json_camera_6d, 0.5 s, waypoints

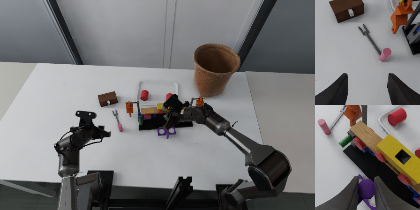R 48 48 854, -50 9 86, 64 -64 43, 20. L -266 100 823, 9 -13 99, 99 13 -7, 49. Camera 937, 2 -56 -83
{"right": {"position": [0.048, 0.048, 0.854], "rotation": [-0.588, -0.765, -0.263, 0.636, -0.638, 0.435], "gripper": 0.020}, "left": {"position": [-0.266, 0.100, 0.823], "rotation": [0.115, -0.983, -0.140, 0.990, 0.125, -0.069], "gripper": 0.049}}

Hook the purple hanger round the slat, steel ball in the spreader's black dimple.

{"right": {"position": [0.049, 0.030, 0.859], "rotation": [-0.576, -0.767, -0.282, 0.636, -0.638, 0.434], "gripper": 0.000}, "left": {"position": [-0.266, 0.100, 0.824], "rotation": [0.117, -0.983, -0.141, 0.989, 0.128, -0.069], "gripper": 0.049}}
